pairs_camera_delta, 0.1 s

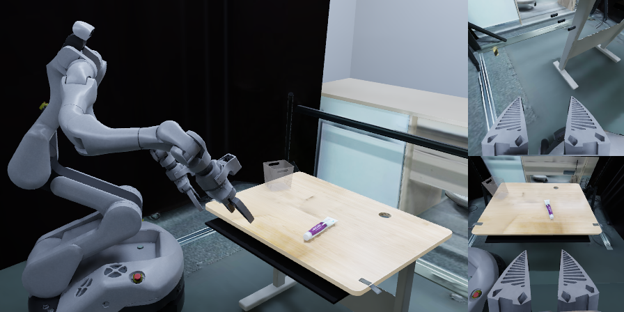R 22 188 1540, 45 63 63, 64 26 -72, 83. L -172 237 2352, 51 78 36, 17 32 -93, 119. Base. Camera 883, 0 -94 -34

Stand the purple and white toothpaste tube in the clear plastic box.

R: position x=+0 y=+0 z=+0 rotation rx=+0.0 ry=+0.1 rz=+0.0 | L: position x=+0 y=+0 z=+0 | base forward=+8 left=-7 turn_left=+1.0
